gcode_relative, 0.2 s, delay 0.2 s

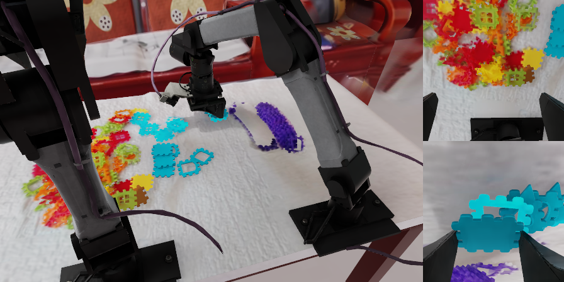R 409 -72 37, 9 -6 -99, 100 0 9, 52. L 270 274 302, 46 -1 -89, -1 -100 1, 87. Camera -278 136 529, 73 -21 -65, -27 -96 0

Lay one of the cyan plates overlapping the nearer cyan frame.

T1 G91 G1 X-2.6 Y-2.9 Z-6.5 A-0.4 B0.3 C0.0 S10.8
